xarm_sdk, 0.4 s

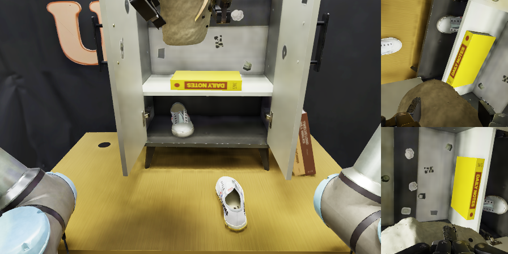R 295 -17 598, 91 15 -38, -38 -6 -92, 0. L 319 114 589, 61 -41 -68, 79 24 57, 70. Camera -361 7 591, 92 5 -40, 4 -100 -2
right.set_servo_cartesian([295.5, -16.9, 598.5, -112.4, -0.2, -80.8])
right.set_gripper_position(2)
left.set_servo_cartesian([318.7, 114.5, 588.7, 140.1, 28.0, 85.5])
left.set_gripper_position(681)

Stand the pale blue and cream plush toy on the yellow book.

right.set_servo_cartesian([305.7, -20.5, 602.2, -111.8, -0.2, -79.6])
right.set_gripper_position(0)
left.set_servo_cartesian([322.5, 107.9, 591.0, 140.8, 27.5, 87.6])
left.set_gripper_position(684)
